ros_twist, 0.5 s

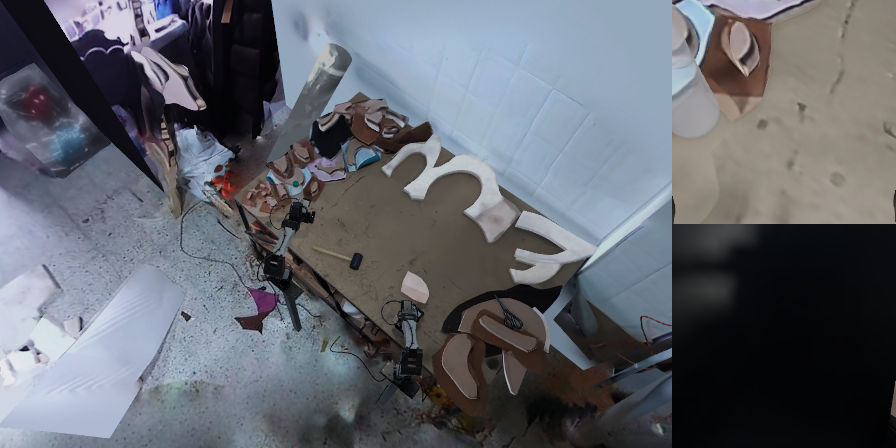R 221 -257 63, 15 2 -99, -4 -100 -2, 81. L 353 542 211, 73 24 -64, 32 -95 1, 97. Camera -509 -392 2525, 35 29 -89, 64 -77 0

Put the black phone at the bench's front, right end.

right_twist: {linear: {x: -0.004, y: 0.005, z: -0.039}, angular: {x: -0.01, y: 0.01, z: 0.01}}
right_gripper: {position: 0.070}
left_twist: {linear: {x: -0.017, y: 0.063, z: 0.000}, angular: {x: 0.02, y: -0.08, z: 0.20}}
left_gripper: {position: 0.098}
